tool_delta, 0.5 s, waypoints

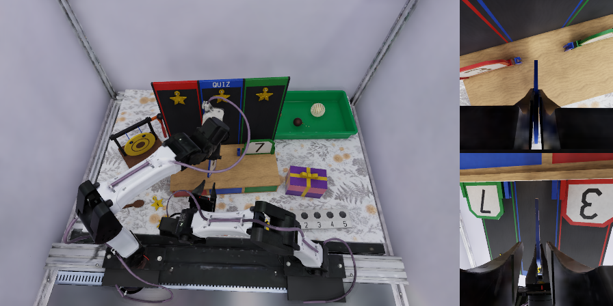R -68 851 370, 19 45 87, -98 -2 22, 32. L -52 778 476, 16 71 69, 98 -3 -20, 5. Camera 999, 0 86 51, 100 -1 0

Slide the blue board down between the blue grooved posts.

R460387487507502571501 L503504484489507506495
